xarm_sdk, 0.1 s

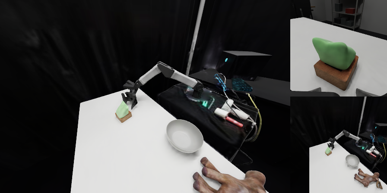R 534 -233 25, 74 63 -24, 65 -76 -1, 69. Camera 654 280 458, -41 -73 -55, -85 52 -5
arm.set_servo_cartesian([534.1, -232.7, 25.3, -177.1, -75.8, 37.5])
arm.set_gripper_position(792)

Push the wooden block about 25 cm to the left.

arm.set_servo_cartesian([534.8, -230.6, 23.9, -176.8, -75.7, 37.3])
arm.set_gripper_position(800)
